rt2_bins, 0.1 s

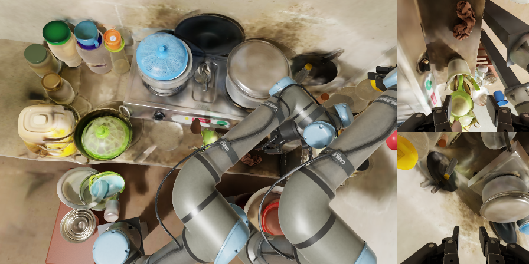R 343 -684 500, 63 21 -75, -37 93 -5, 33. L 253 -364 234, 4 60 -80, -95 26 15, 55. Camera 76 9 1203, 25 -16 -96, -21 -97 11

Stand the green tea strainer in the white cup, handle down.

0 128 128 128 128 128 128 161 128 126 132 127 128 128 1
